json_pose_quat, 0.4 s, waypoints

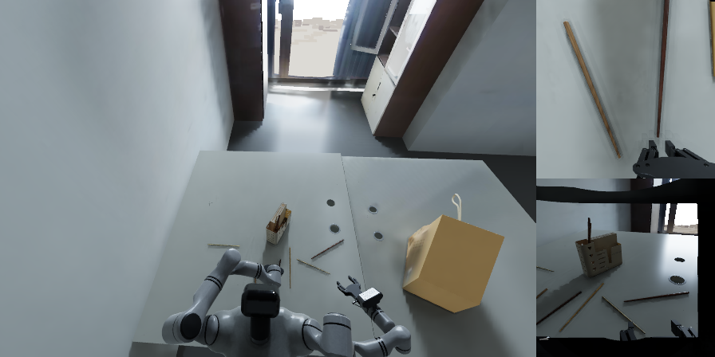R 246 -398 156, 75 36 -55, 42 -91 -2, 62. L 152 -32 34, -18 3 -98, -19 -98 1, 19. Camera -64 -30 1349, 63 2 -78, 3 -100 0
{"right": {"position": [0.246, -0.398, 0.156], "rotation": [0.109, -0.862, -0.183, -0.460], "gripper": 0.062}, "left": {"position": [0.152, -0.032, 0.034], "rotation": [0.005, -0.991, 0.093, 0.091], "gripper": 0.019}}

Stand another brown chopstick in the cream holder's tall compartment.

{"left": {"position": [0.151, -0.031, 0.033], "rotation": [0.010, -0.991, 0.104, 0.089], "gripper": 0.020}}
